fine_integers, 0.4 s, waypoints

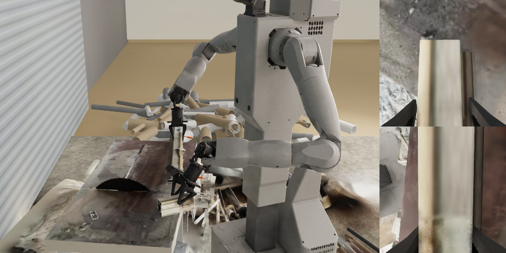R 365 -233 82, 9 36 -93, 94 -34 -4, 42. L 545 275 53, 57 4 -82, 7 -100 0, 55. Camera 1018 1694 892, -33 -88 -34, -94 35 0
36457,-23282,8180,-23485,-16427,-4165,4182,54503,27542,5293,-29755,-1105,-9417,5531

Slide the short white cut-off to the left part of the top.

40859,-27214,9893,-22888,-16954,-4758,0,54353,27602,4461,-29795,-1051,-9343,0
